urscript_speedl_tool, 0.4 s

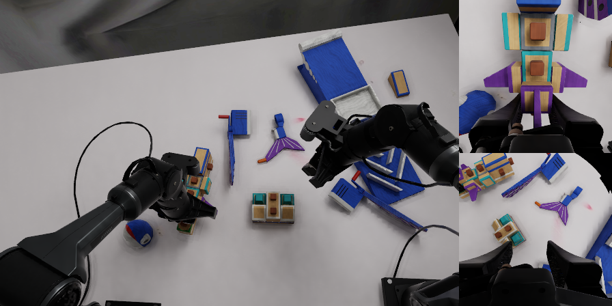R 104 678 287, -45 88 14, 58 17 79, 48. L -176 772 208, 2 100 -3, 97 -3 -24, 31. Camera 843, -9 91 41, 99 10 0

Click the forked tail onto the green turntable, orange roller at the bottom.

speedl(in_tool([-0.029, 0.064, 0.041, -0.26, -0.25, -0.59]), a=5) # right
rq_move(131) # right
speedl(in_tool([0.013, 0.028, -0.051, -0.27, 0.00, -0.64]), a=5) # left
rq_move(255) # left
